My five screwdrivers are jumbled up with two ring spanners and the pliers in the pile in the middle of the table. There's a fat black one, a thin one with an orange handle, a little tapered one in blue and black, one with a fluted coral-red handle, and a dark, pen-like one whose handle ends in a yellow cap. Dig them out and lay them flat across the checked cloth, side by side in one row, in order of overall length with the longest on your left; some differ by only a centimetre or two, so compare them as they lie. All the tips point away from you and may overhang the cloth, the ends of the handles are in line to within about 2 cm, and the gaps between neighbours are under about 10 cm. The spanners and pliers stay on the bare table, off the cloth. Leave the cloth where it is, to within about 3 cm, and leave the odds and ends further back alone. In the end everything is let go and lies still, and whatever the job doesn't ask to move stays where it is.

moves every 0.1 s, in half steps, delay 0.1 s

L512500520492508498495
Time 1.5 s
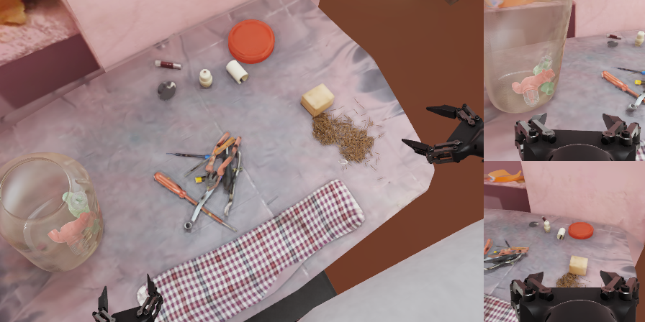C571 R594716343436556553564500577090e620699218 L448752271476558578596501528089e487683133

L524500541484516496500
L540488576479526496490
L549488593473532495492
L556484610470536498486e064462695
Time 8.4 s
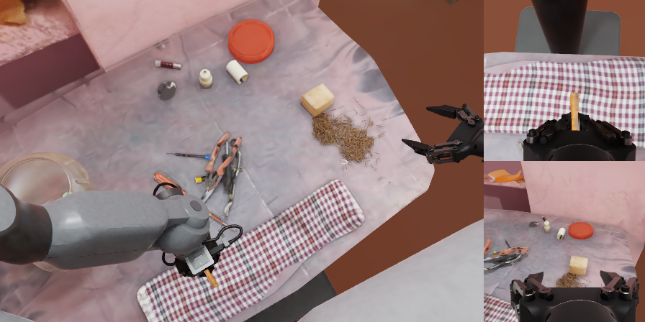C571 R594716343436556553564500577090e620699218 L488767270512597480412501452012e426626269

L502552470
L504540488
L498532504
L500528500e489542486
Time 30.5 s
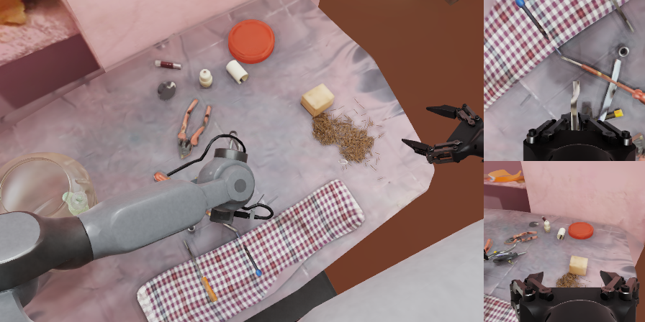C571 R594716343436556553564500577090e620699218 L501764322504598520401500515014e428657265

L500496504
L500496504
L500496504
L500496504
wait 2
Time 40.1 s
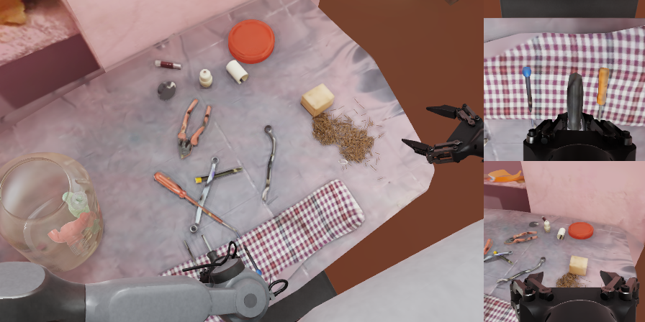C571 R594716343436556553564500577090e620699218 L493775280484595528413500451023e424671251

L502508496498502499514
L502504496500500500512
L502502496
L502502496
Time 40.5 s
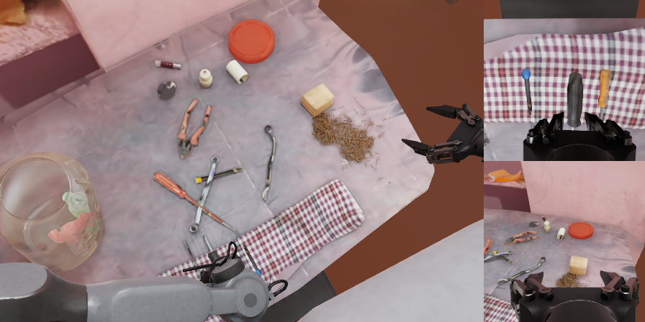C571 R594716343436556553564500577090e620699218 L493775280485595528413500451036e424672251

L503504495
L502502496
hold
hold
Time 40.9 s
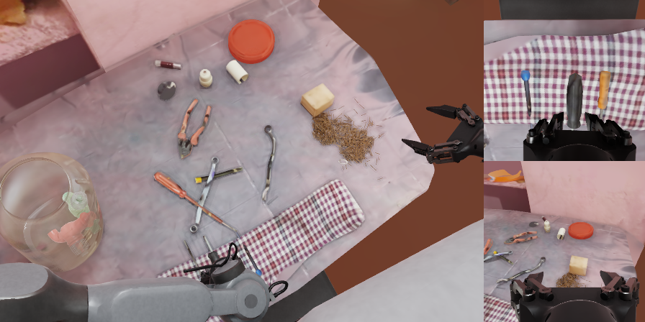C571 R594716343436556553564500577090e620699218 L493775280485595528412500452036e423671251

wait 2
L504474493500502500500
L507448486498504499500
L503432511496524495500
L494428538494540495500
L478450587493550496500
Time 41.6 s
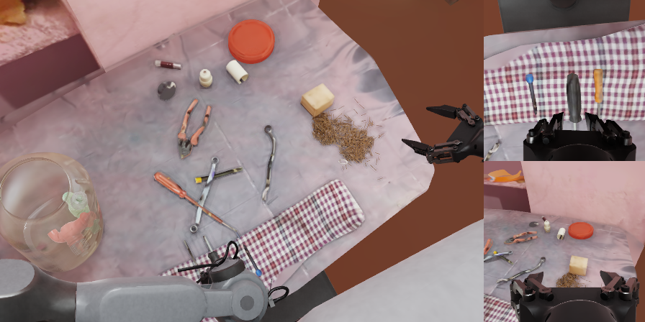C571 R594716343436556553564500577090e620699218 L493765280491596526406500467036e420663252

L471476618490558497500
L454488638493556501500
L452492637492554503500
L459494620492546503496
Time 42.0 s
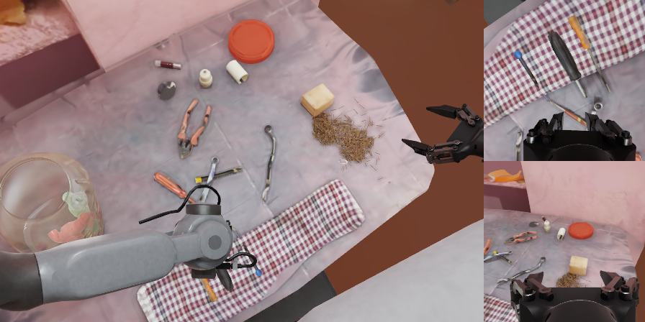C571 R594716343436556553564500577090e620699218 L489762304504598518401502512036e416648256

L462494604494538504500
L470498572495526504500
L478498552498518504500
L490498524499508502500e516470522
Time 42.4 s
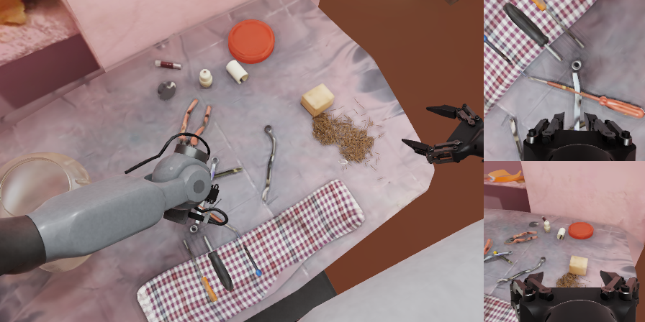C571 R594716343436556553564500577090e620699218 L484762319506599513406501534033e419640262

L492496512e511474514
L495496504
hold
hold
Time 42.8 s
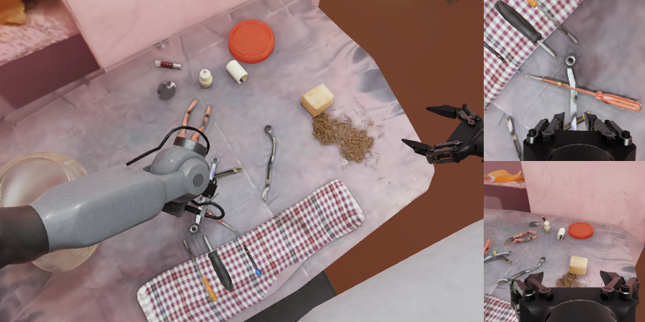C571 R594716343436556553564500577090e620699218 L484761320505599513406500534033e422639264

hold
L500526504
L501554507
L503570504
L503570504e530530520
L502552505e527518518
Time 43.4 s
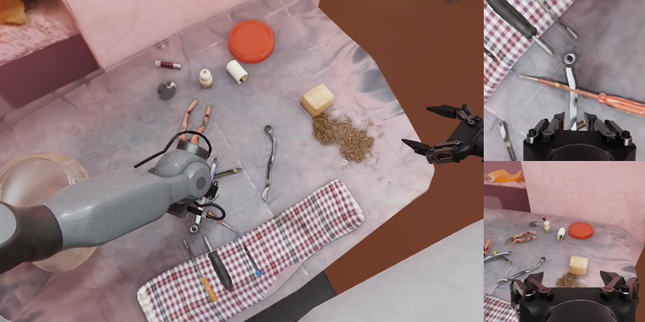C571 R594716343436556553564500577090e620699218 L484773322506599513406501534033e425644266

L498536504
L498528504
L502526501
L502516501500500500467
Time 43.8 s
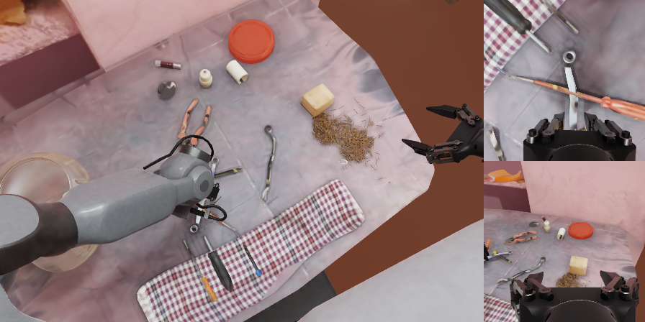C571 R594716343436556553564500577090e620699218 L484779323505599513406500534033e428646268

L503506499500500500467
L503502499500500500479
L501502498498502499487
L501502498498502499487
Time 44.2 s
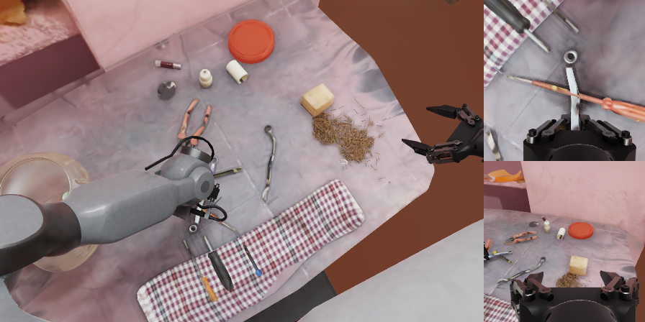C571 R594716343436556553564500577090e620699218 L484779323505599513406501534013e428647268

L501502498500500500487
L501480498
L501458498
L501428503
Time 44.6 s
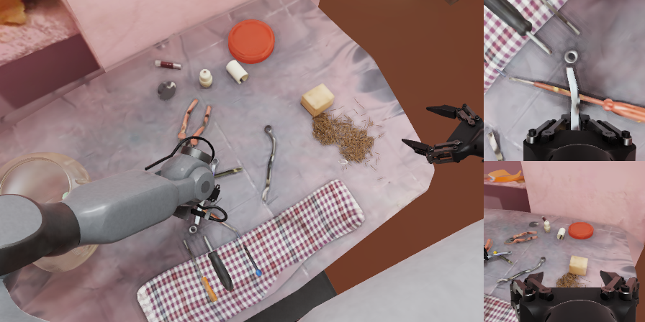C571 R594716343436556553564500577090e620699218 L484776322505599512406500534013e427645268

L501412507
L504422506
L504436505e495444502
L502466501e500462504
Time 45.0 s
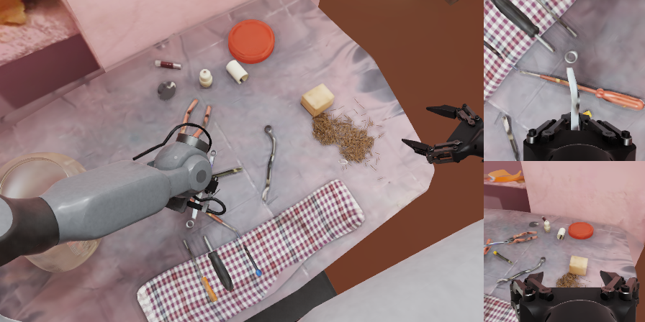C571 R594716343436556553564500577090e620699218 L484762322505599513406501534013e424636267

L500486504
hold
hold
hold
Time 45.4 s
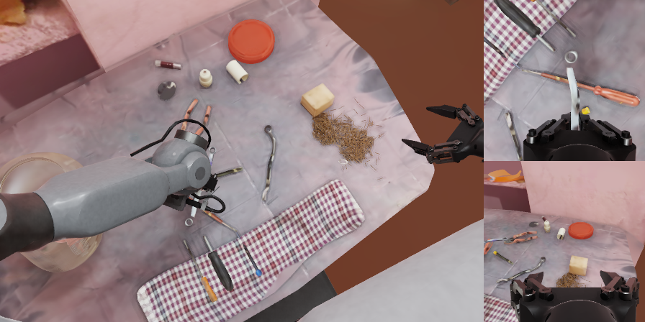C571 R594716343436556553564500577090e620699218 L484760323505599513406500534013e425633267

hold
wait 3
L507502526501506498490
L514504552503514499490
L518508588505520498490
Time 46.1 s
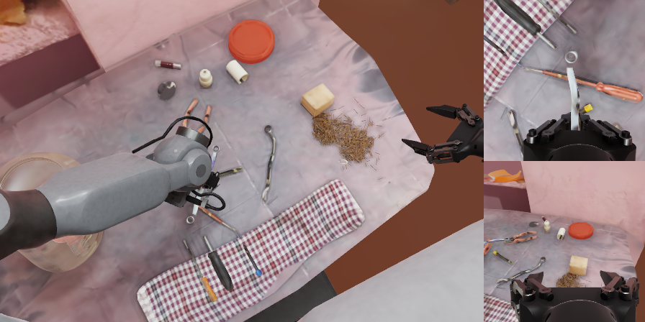C571 R594716343436556553564500577090e620699218 L486760327507599513408501540013e428633270

L525512605505524498490
L523514617507524499490e578508549
L522514619507524499490e586512546
L507528600504518500490
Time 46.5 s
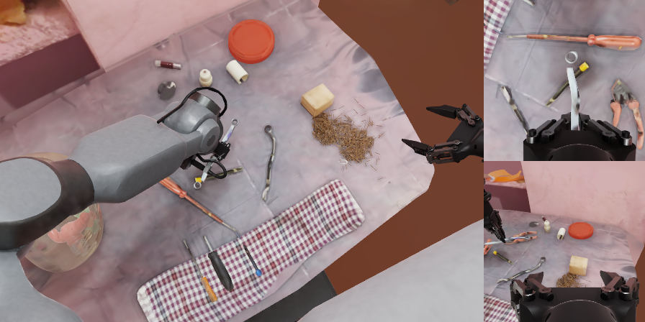C571 R594716343436556553564500577090e620699218 L494763349513598515419502558013e439639277

L501542581504508500490
L501560541
L506568514500496496490
L502554501
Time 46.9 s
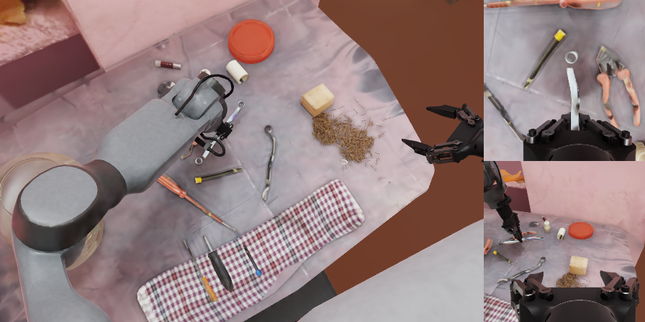C571 R594716343436556553564500577090e620699218 L494773360512598517422499563013e446654277

L504538497
L502526501
L500526500
L501516498496498500514
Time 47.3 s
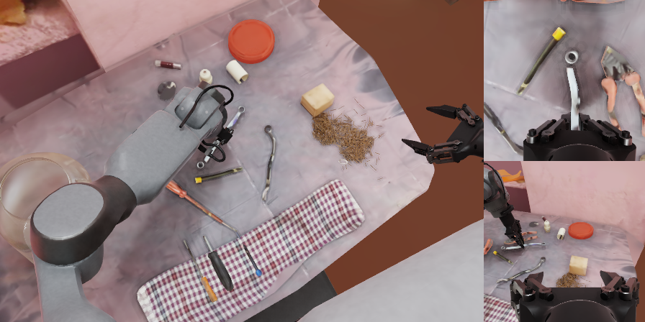C571 R594716343436556553564500577090e620699218 L494779359513598517422500562013e448663274

L501506498496498500514
L500502500497498501511
hold
L497502501
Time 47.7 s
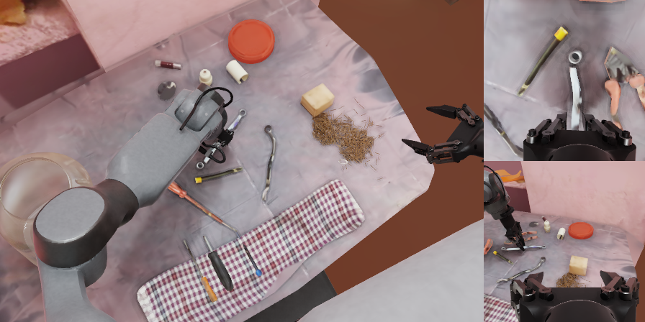C571 R594716343436556553564500577090e620699218 L495779359514598517421501561025e448665273

hold
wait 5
L497474496500502500500
L495448493
L491424495496522507500
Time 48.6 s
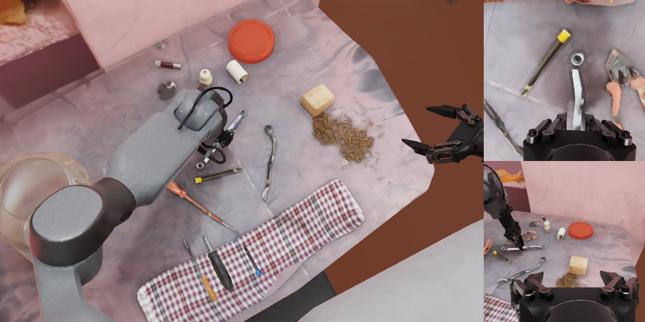C571 R594716343436556553564500577090e620699218 L494775358514598516421501561025e447659275

L494418490493542510500
L490434454491554513500
L480454416489560517500
L481480401489556517500
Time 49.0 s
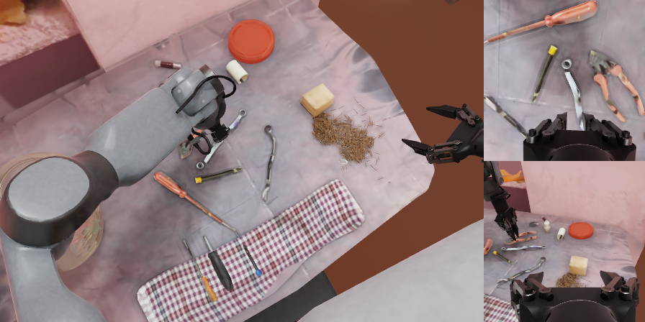C571 R594716343436556553564500577090e620699218 L492762349509599505447500585025e444642279

L485492411493548514500
L491498435495534509500
L492498453496522507500
L496498478498512504500
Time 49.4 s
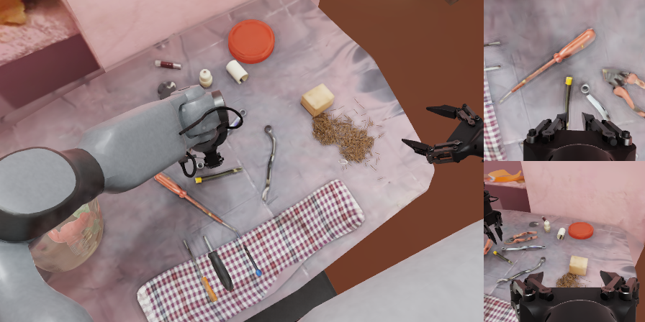C571 R594716343436556553564500577090e620699218 L490761336502600501471500596025e441632279

L500498491
hold
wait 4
L503528499
L507556499
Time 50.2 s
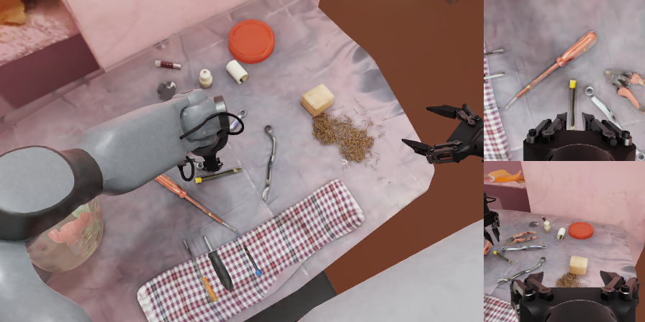C571 R594716343436556553564500577090e620699218 L490762336502600501473500596025e442633279

L506576496499500502500
L505576498
L502556501
L505538498
